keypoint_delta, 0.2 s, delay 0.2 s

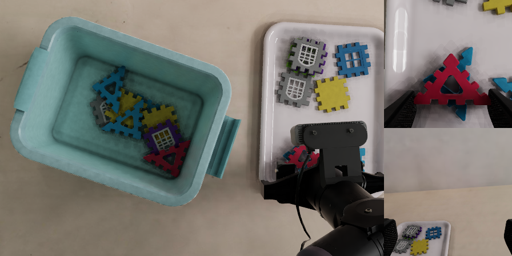R 381 504 -90, -7 12 99, 99 12 6, 100. L 212 705 -22, -4 96 28, 100 3 6, 67. Camera 729, 7 100 5, 100 -7 0

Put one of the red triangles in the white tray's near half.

R500500500500500500500499500 L500500500515500501485499500
